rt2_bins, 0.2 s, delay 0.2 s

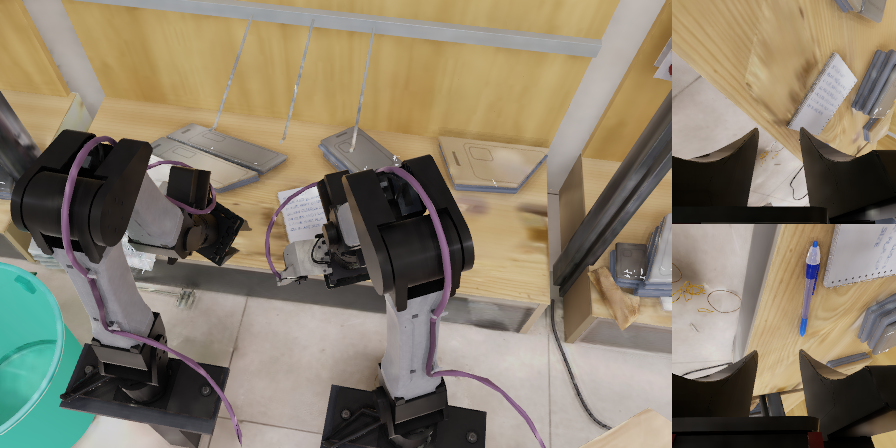R 290 -96 78, 27 6 -96, 89 38 27, 44. L 295 143 78, 57 -6 -82, 74 -39 54, 43. Camera -210 -123 1012, 51 9 -85, 17 -99 0

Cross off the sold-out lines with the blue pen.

1 128 128 128 128 128 128 127 128 128 128 128 128 128 128
